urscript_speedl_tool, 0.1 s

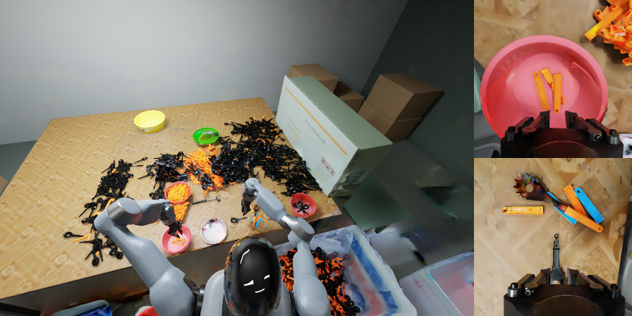R 83 1224 674, -14 99 -4, 29 0 -96, 24. L -310 1233 516, 18 98 -8, 40 0 92, 23. Camera 1310, 2 71 70, 100 -3 0

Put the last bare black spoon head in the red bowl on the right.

speedl(in_tool([-0.013, -0.023, 0.119, 0.01, -0.02, -0.04]), a=5) # right
rq_move(196) # right
speedl(in_tool([0.000, 0.000, 0.000, 0.00, 0.00, 0.00]), a=5) # left
rq_move(196) # left
